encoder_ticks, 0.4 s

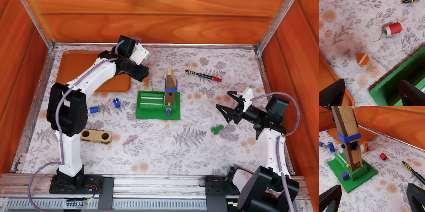R joints -23 61 34 -13 -68 -38, 288 -266 212, 65 72 -25, 74 -67 0, 77. L joints -24 116 97 -36 12 12, 472 65 146, 43 -42 -80, -65 -76 5, 59. Camera -146 5 957, 48 -2 -88, 0 -100 3
1783,2742,2432,1901,1274,1615,77,1775,3367,3151,1644,2185,2183,59

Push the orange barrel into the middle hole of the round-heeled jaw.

1783,2742,2432,1901,1274,1615,78,1759,3439,3225,1584,2081,2111,58
